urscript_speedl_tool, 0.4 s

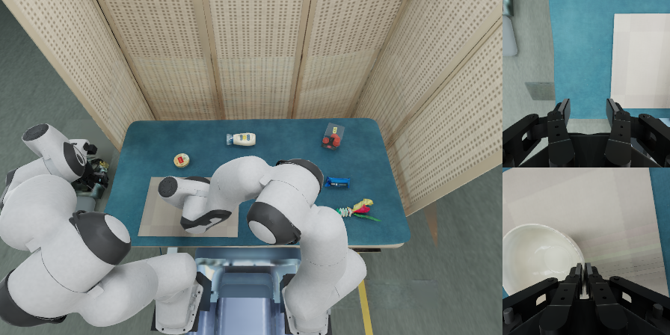R -256 1070 423, 5 98 20, -26 20 -94, 4. L -596 896 440, 0 100 0, 100 0 -1, 45. Camera 1166, -1 87 50, 100 1 0

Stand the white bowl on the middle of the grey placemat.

speedl(in_tool([-0.062, 0.052, 0.008, 0.00, 0.00, 0.00]), a=5) # right
rq_move(255) # right
speedl(in_tool([0.000, 0.000, 0.000, 0.00, 0.00, 0.00]), a=5) # left
rq_move(122) # left
